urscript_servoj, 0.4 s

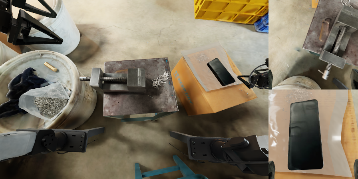R joints -52 127 71 -16 -39 -67, 348 -576 -42, 64 21 -74, 35 -94 3, 97. L joints 0 89 97 -83 31 60, 309 224 260, 23 -51 -83, -90 -43 2, 98. Camera 88 4 445, 30 4 -95, 5 -100 -2
servoj([-0.9019, 2.2207, 1.2333, -0.2851, -0.6852, -1.1629]) # right
rq_move(4) # right
servoj([-0.0013, 1.5582, 1.6967, -1.4403, 0.5409, 1.0463]) # left
rq_move(2) # left

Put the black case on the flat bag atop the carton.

servoj([-0.9104, 2.1373, 1.2350, -0.4183, -0.6997, -1.1850]) # right
rq_move(0) # right
rq_move(1) # left
